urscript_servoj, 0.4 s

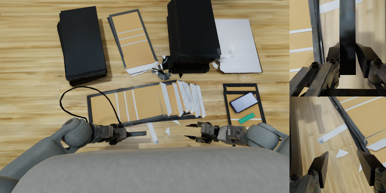R joints -111 20 19 108 13 11 -29, 153 -209 177, 16 68 -71, 97 -24 0, 45. L joints 88 -43 -1 -115 20 21 46, 150 88 130, 2 -51 -86, -100 -3 0, 23. Camera 96 24 946, 30 -4 -95, -4 -100 3
servoj([-1.9420, 0.3469, 0.3342, 1.8933, 0.2221, 0.1861, -0.4988]) # right
rq_move(141) # right
servoj([1.5358, -0.7592, -0.0117, -2.0082, 0.3423, 0.3721, 0.8047]) # left
rq_move(197) # left

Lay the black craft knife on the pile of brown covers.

servoj([-1.6408, 0.4565, 0.1617, 1.9349, 0.0638, 0.0707, -0.7205]) # right
rq_move(142) # right
servoj([1.4362, -0.8804, 0.0968, -1.9971, 0.4226, 0.4492, 0.8474]) # left
rq_move(255) # left
